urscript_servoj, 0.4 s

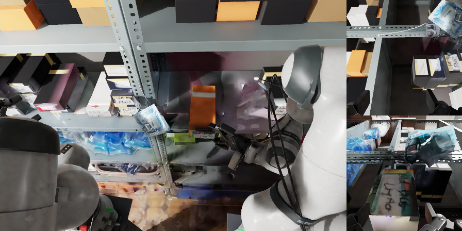R joints -1 26 -8 -158 103 86 87, 368 -104 33, 37 93 0, 0 0 100, 89. L joints 74 -44 30 -165 -50 68 -145, 195 428 340, 82 -58 0, 0 0 -100, 89. Camera -114 -64 796, 57 13 -81, 15 -99 -5
servoj([-0.0169, 0.4505, -0.1471, -2.7504, 1.7988, 1.4938, 1.5175]) # right
rq_move(0) # right
servoj([1.2863, -0.7635, 0.5242, -2.8810, -0.8744, 1.1782, -2.5223]) # left
rq_move(2) # left

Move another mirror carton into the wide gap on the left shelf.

servoj([-0.0165, 0.4469, -0.1488, -2.7490, 1.7987, 1.4995, 1.5298]) # right
rq_move(115) # right
rq_move(0) # left
